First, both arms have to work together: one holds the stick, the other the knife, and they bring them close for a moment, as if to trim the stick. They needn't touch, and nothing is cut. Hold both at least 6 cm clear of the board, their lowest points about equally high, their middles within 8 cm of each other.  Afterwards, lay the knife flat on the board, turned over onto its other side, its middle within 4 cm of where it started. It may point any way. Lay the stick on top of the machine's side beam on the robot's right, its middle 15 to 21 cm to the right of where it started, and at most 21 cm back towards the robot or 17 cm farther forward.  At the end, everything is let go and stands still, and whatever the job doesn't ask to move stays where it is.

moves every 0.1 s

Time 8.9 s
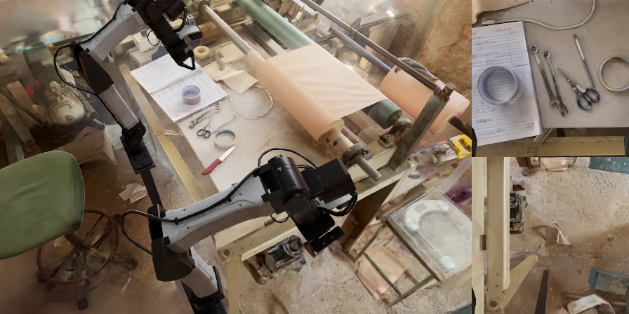C550 R543659336537590521548501412098 L455657497539589522547502412098

R499503508 L501504496
R497506515500499500500 L502507491500499500500
R495511528500498499490 L502511485500497499493
R494513536501498499490 L503510480501496498493
R495512539502499498494 L503509480502495496500
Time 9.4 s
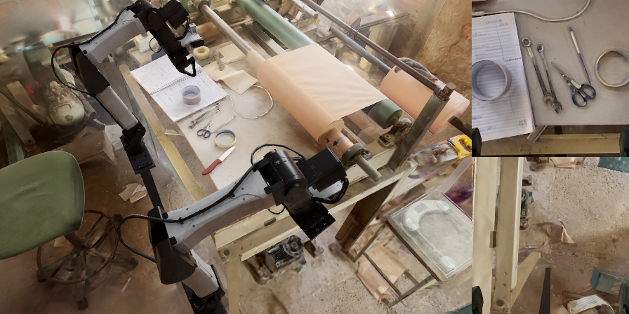C550 R540664346534591523554502416089 L456663492537590521547501412092

R496510539502501496492 L504510481503493496494
R497510538502502496492 L504512481502492496494
R498512539502502496500 L505513481502492496500
R501508528502503497500 L504508488502492496500
R502510530502503498492 L504509488502492496493
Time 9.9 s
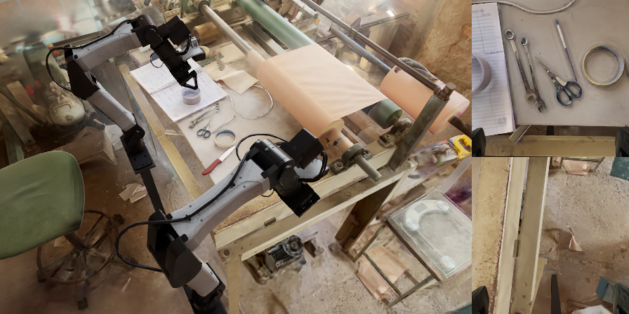C550 R537668361535590526558502418079 L457669483538589524550502414085

R502513533501502498492 L504510486503492496493
R498516541501501498495 L504515480502492497500
R500513531 L503509486502492497500
R501512531501502498492 L503509487502491496494
R501512533501502497492 L504510486502490496494
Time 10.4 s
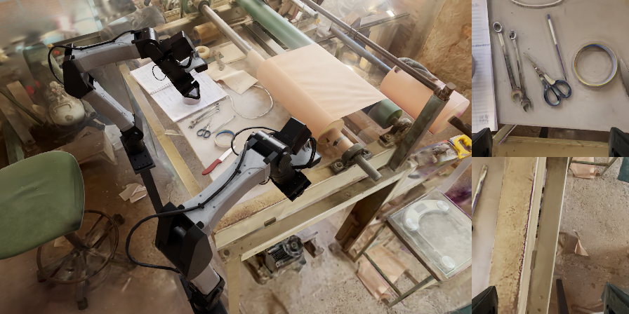C550 R535673374534590527560501420067 L459676475538589527554502416076

R497515541501500497500 L504515480502491496500
R499513532 L502510487502492496500
R500512532502501498492 L502510489502491496493
R500511534502501497492 L503510487502490495493
R497514541502500497500 L504514481502491496500
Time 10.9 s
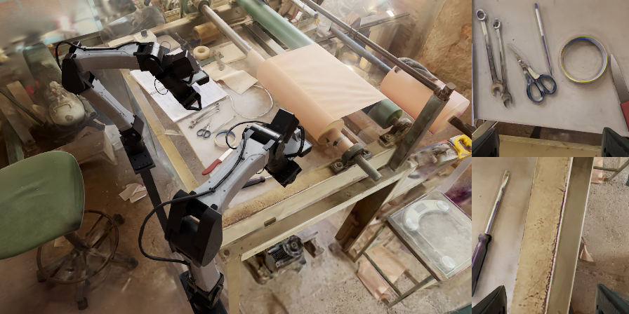C550 R532680387534590528563501422058 L461682466538588529558502418068

R498510534 L502510487502492497500
R500507535502501497492 L503511489502491497493
R501504538503501496492 L503514487503490497493
R499506545504499496500 L503519481503491498500
R499505536503500497500 L502515487502492498500
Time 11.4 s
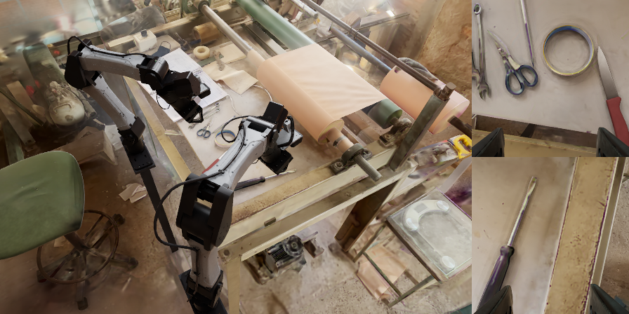C550 R530686401533590529566500425050 L463689457538587532562502421062

R500506535503500497492 L503513489502491497494
R500504538503500496492 L503513488503491497494
R498507545504499496500 L504518482503492498500
R498506537503500497500 L502515488503492499500
R498508536503500497492 L502514489503492498494
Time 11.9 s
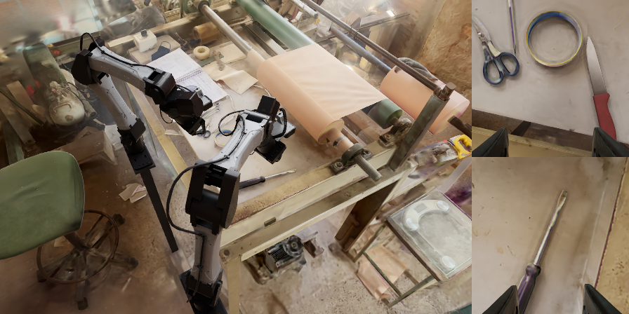C550 R528691414533589531569500427041 L465695449537586534566501425055

R498507538503500497492 L502514487503492497494
R497508545503499497495 L502518483503492498500
R497508537502499497500 L500515489503493498500
R497510535502500497493 L501515490503493498500
R497511535502500497493 L501516489504493498500
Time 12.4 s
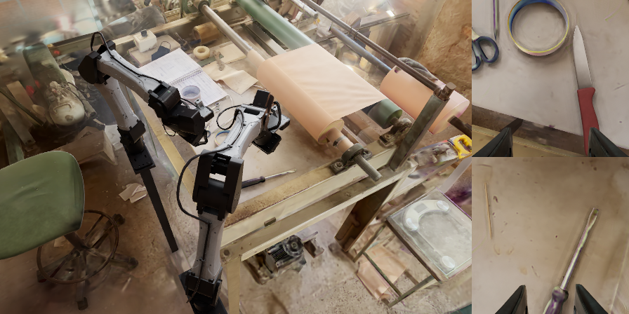C550 R526696428533588534571500430030 L466702442537585536570499429051

R496512543502499497500 L501521485504494499500
R496511534 L500516490504495499500
R495516530501499498500 L500515492504495498500
R496521528 L501515491504495498500
R496524535502500497500 L501520487504495499500
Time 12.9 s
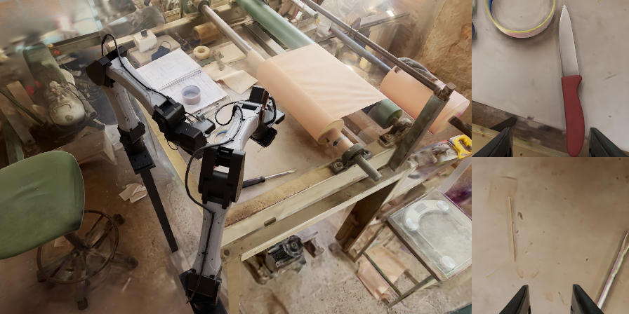C550 R524702441532588535573500432028 L468709434537585538573499432051

R497520529 L500516492504496499500
R496521526501500498500 L500512494503496499500
R498517524502500498500 L500508496503496498500
R499515525503500498500 L499509495504497499500
R498517521 L499508496505498500500
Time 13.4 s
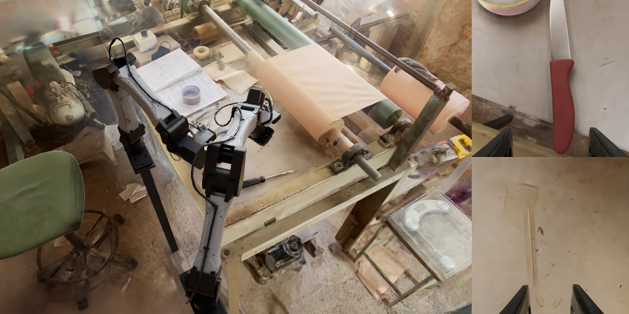C550 R523710449532587537575501433028 L469715430536585539575499434051

R497516518 L500506497504498499500
R497512516501500498500 L501502499504498499500
R497509514 L501501499504499499500
R498507513 L501500499504499499500
R498507512 L501500499504499499500
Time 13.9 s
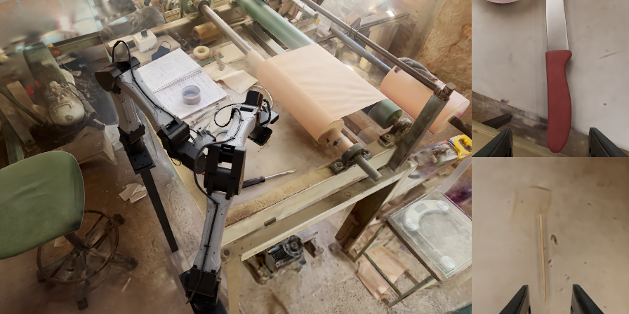C550 R522715454532587537575501434028 L469719428536584540576499435051

R498509511 L501500499504499499500
R498510510500500498500 L501500499504499499500
R498510508 L501499499504499499500
R498507506 L501497501504500500500
R499504505 L501495502504500500500
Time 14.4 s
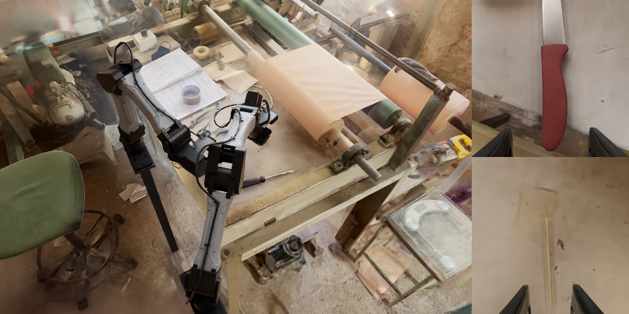C550 R522717455532587537576500435028 L469720426536584540577498436051

R499503505 L501495503504500500500
R499503505 L500496503504500500500
R499503505 L499496504504500500500
R499503504 L499496504504500500500
R499502503 L498497504504500501500
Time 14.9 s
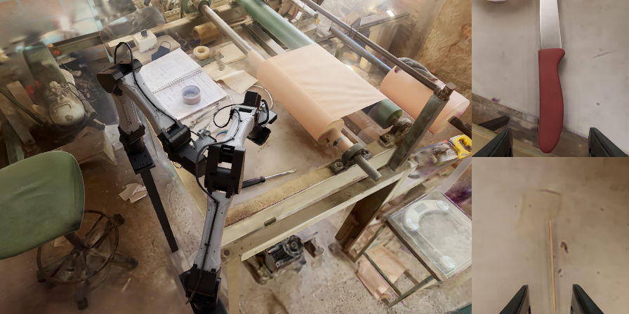C550 R522718456533587538576500435028 L470719426537583542577498436051

L497499503503500501500
L497500502
L498501501
L499501501
hold
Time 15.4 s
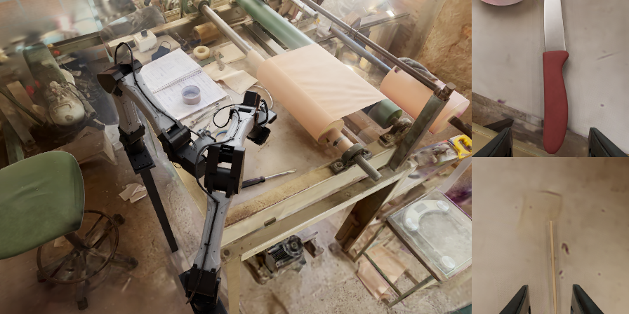C550 R522718457533586538576499435028 L469719427536582544577500436051

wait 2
R501503500 L501503501
R502505500 L502506502
R503507500 L503507502
R503510499499499501500 L504509502
R504514498 L504510502
R504515497497498502500 L504510504
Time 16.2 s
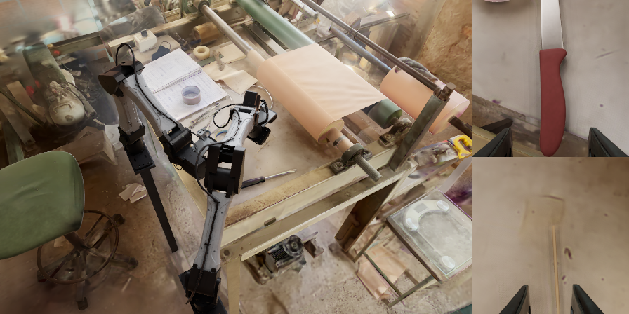C550 R522718458534586539576500435028 L470720427536582543576500436051

R503516497497498502500 L504511505500501500500
R502515497497497502500 L505511505
R503512498498497502500 L505511504
R504511499499497502500 L506511504499502500500
R505512499498497502500 L506511504
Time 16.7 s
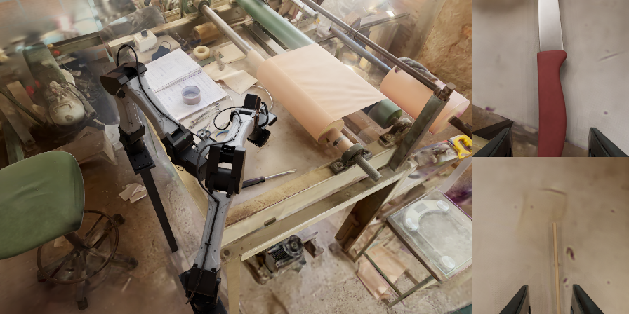C550 R522722458533587538576499435028 L471724428536582543576501435051

R505513498498497502500 L505510504
R505514497498497502500 L504511502
R504512498498497502500 L503512501
R504511498498497502500 L502512502
R503514497498497502500 L501511502
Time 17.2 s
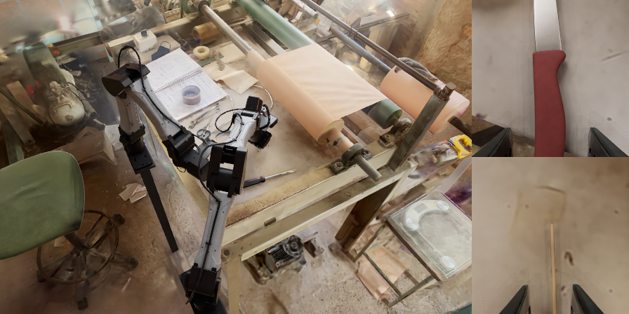C550 R523725458532587537577499436028 L472727428537582543575501434051

R502514497498497502500 L501510502
R502512498499498502500 L501509501
R502514497499498502500 L501508502
R502518495498498502500 L501506502
R501520494497498502500 L501505502
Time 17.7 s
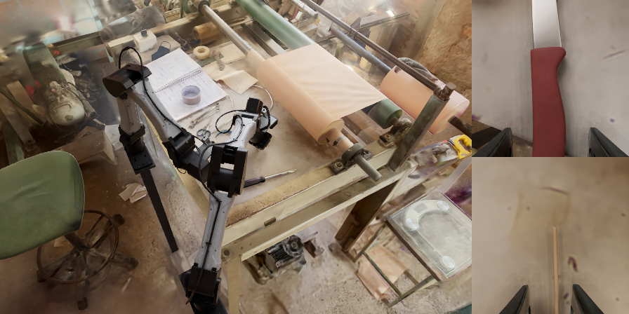C550 R523727459532587538577500436028 L472728428537582543575500434051

R501520494497498502500 L500504502
R502519494497498502500 L500504502
R502519494497498502500 L500504502
R501520494497498502500 L500502501
R501521494497498502500
